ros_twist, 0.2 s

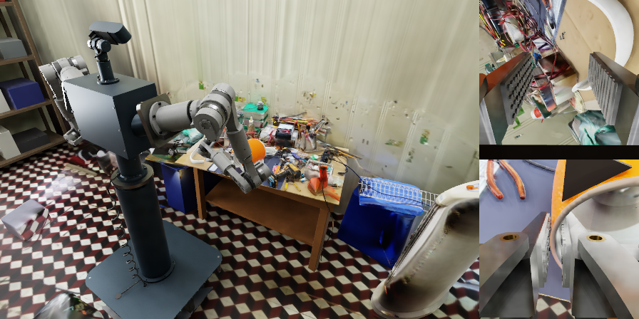R 472 -110 89, 79 8 -60, 34 -88 33, 7. L 402 152 112, 85 -29 -43, -27 47 -84, 43. Camera -555 -860 910, 70 47 -54, 56 -83 0

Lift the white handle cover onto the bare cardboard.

right_twist: {linear: {x: 0.000, y: 0.003, z: -0.011}, angular: {x: -0.03, y: -0.14, z: 0.03}}
right_gripper: {position: 0.000}
left_twist: {linear: {x: 0.000, y: 0.000, z: 0.000}, angular: {x: 0.00, y: 0.00, z: 0.00}}
left_gripper: {position: 0.045}
